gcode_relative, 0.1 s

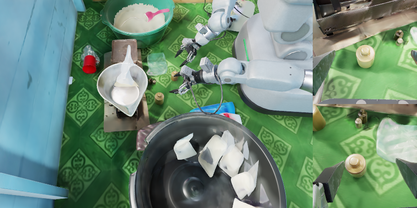R 388 5 114, 61 25 -75, 39 -92 1, 72. L 427 210 181, 74 -17 -65, -22 -98 0, 97. Camera 483 774 1015, 2 -47 -88, -100 -5 1

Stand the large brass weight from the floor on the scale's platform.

T1 G91 G1 X-0.3 Y-7.4 Z7.2 A0.8 B-0.7 C-0.2 S72.3
T2 G91 G1 X1.2 Y-0.6 Z-11.9 A0.3 B1.1 C-1.1 S92.0
